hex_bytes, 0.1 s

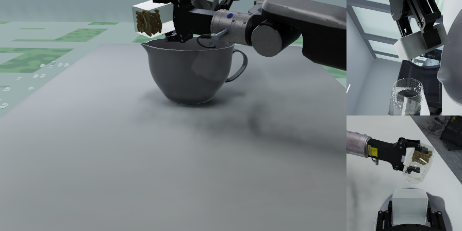R 73 86 1128, -52 55 -66, -85 -24 47, 57. L -21 102 1026, -79 -6 62, 9 97 20, 57. Camera 313, 0 29 96, 100 0 0

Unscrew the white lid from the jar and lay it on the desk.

73487A71B82B75B818C578AF83A8AE7A58B38F3C52
